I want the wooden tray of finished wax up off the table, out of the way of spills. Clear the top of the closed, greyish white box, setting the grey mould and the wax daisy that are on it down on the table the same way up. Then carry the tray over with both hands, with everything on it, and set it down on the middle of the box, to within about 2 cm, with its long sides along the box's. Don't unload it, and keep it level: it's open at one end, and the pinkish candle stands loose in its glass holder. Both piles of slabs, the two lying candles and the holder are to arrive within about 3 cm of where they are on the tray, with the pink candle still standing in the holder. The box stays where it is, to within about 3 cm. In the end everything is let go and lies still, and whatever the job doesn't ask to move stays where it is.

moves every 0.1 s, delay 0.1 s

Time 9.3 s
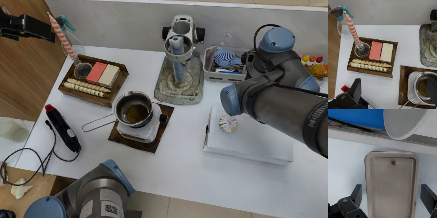C562 R558690353500600500600500499080 L417590347510588546598498482088

R500494500
R500488500
R498471494500496500500
R497459490500492500500
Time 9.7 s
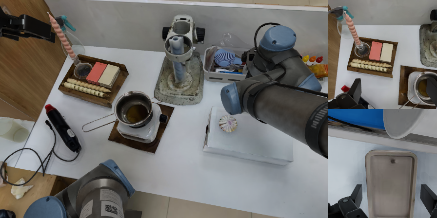C562 R558688352500600500600500500080 L417590347510588546598498482088

R491446475500483500500
R487444465500476500500
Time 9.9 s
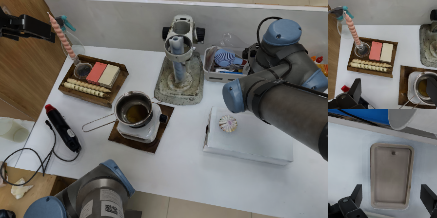C562 R558680350500600499600500506080 L417590347510588546598498482088

R476447454501470500500
R468454453501469500500
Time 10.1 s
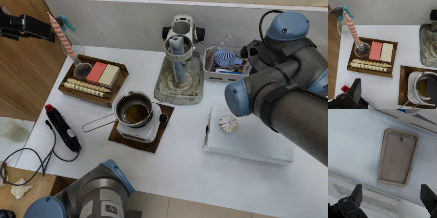C562 R555670343500600500598500522080 L417590347510588546598498482088

R458464455500472500500
R454471459500475500500
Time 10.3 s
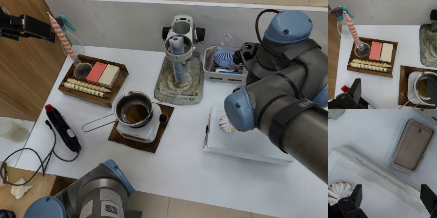C562 R549662334500600500592500540080 L417590347510588546598498482088

R460485468500485500500
R468495474500492500500
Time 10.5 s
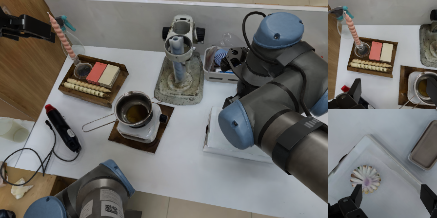C562 R540657327500600500585500553080 L417590347510588546598498482088

R482506486
R490510492
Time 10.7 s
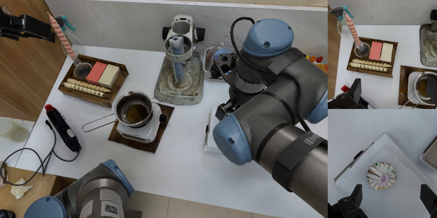C562 R535657323500600500583500556080 L417590347510588546598498482088

R497508498
R499504498
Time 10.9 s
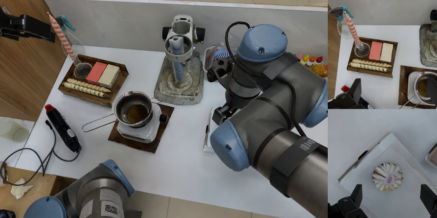C562 R534658322500600500583500556080 L417590347510588546598498482088

R499501499
hold
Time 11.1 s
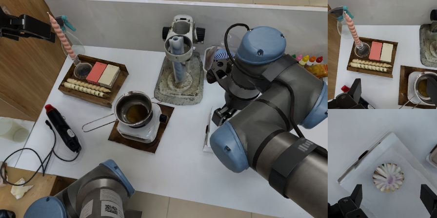C562 R533659322500600500583500556080 L417590347510588546598498482088

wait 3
R500506500
R500513499
R500527499
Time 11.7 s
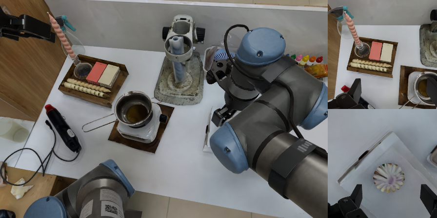C562 R533660322500600500583500556080 L417590347510588546598498482088

R500536499
R500533499
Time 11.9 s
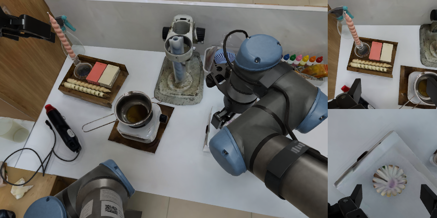C562 R533665322500600500583500556080 L417590347510588546598498482088

R501523499
R500509500500500500460
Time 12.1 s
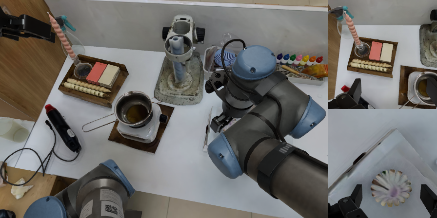C562 R533671322500600500583500556080 L417590347510588546598498482088

R500504500500500500460
R500499500500500500460
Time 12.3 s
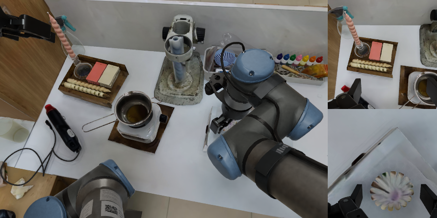C562 R533673322500600500583500556072 L417590347510588546598498482088

R500500500500500500460
R500500500500500500460
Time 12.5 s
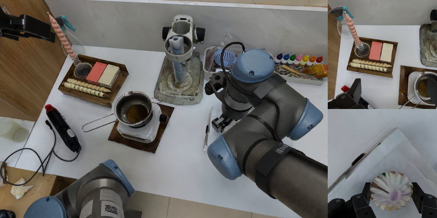C562 R533673322500600500583500556058 L417590347510588546598498482088

R500500500500500500460
R498494500500500500460
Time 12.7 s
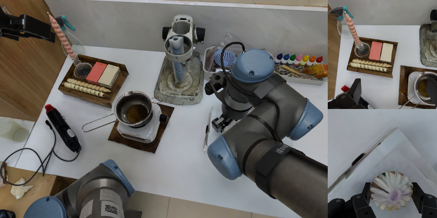C562 R533673322500600500583500556058 L417590347510588546598498482088

R496489499
R480484497
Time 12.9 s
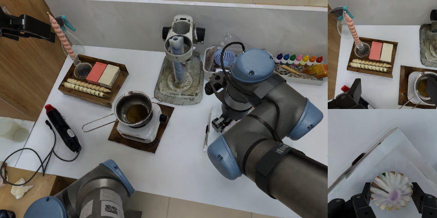C562 R533672321500600500583500556058 L417590347510588546598498482088

R467484494500499500490
R447489490500487500490
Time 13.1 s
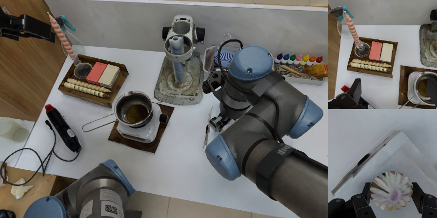C562 R530669321500600500582500557058 L417590347510588546598498482088

R439495488500476500490
R444508487500470500490
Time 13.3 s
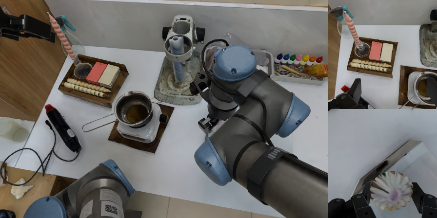C562 R520667319500600500577500563058 L417590347510588546598498482088

R457516489500473500490
R473534491500474500490
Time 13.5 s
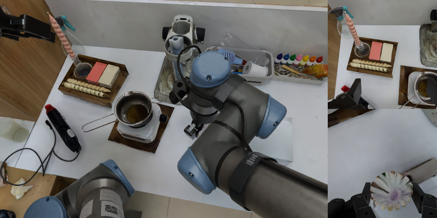C562 R510669317500600500564500577058 L417590347510588546598498482088

R481545493500472500490
R491548495500478500490
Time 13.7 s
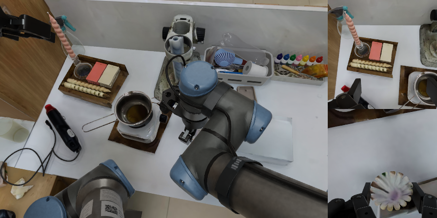C562 R505675315500600500551500586058 L417590347510588546598498482088

R495541498500485500490
R499528499500495500490
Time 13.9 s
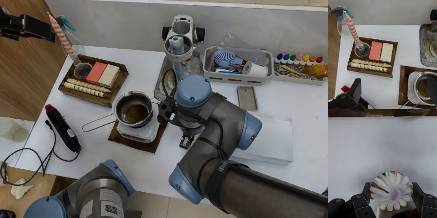C562 R503684315500600500538500592058 L417590347510588546598498482088

R500519500
R500507500500500500514
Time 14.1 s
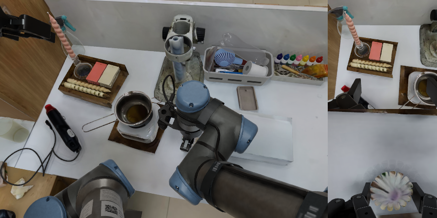C562 R503689315500600500535500594058 L417590347510588546598498482088

R500503500500500500514
R500500500500500500514
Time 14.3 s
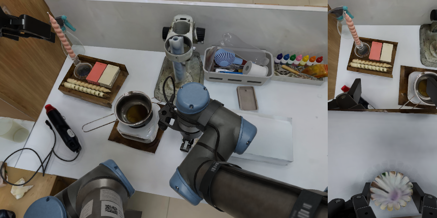C562 R503690315500600500535500594060 L417590347510588546598498482088

R500500500500500500511
hold
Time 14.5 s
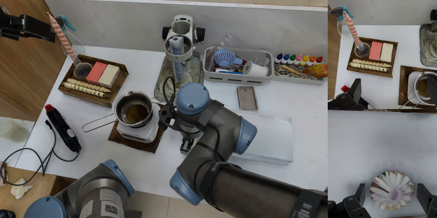C562 R503690315500600500535500594072 L417590347510588546598498482088

hold
R500496500 L502506497499497500460
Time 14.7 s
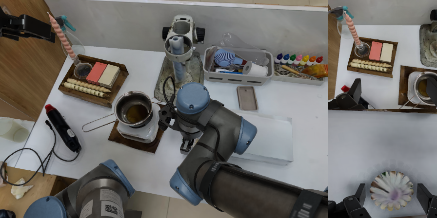C562 R503690315500600500535500594072 L417590347510588546598498482088

R500492500 L503511493498495500460
R499480501 L508527485496486500460
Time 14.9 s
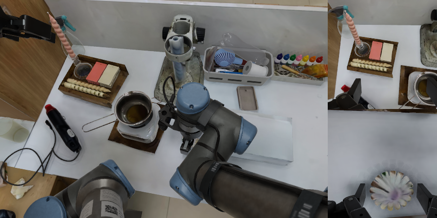C562 R503689315500600500535500594072 L417591347509589546599498484080

R498471502 L510538480494478500460
R495457506 L512550476491468499466
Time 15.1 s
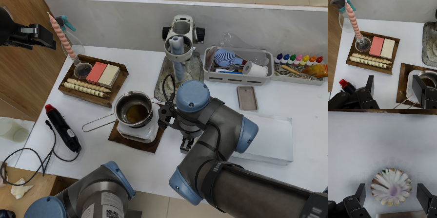C562 R503686315500600500535500594072 L418596344505590544600497493051

R493450508 L510552477490464498473
R487446516500500500460 L507553481489461496487
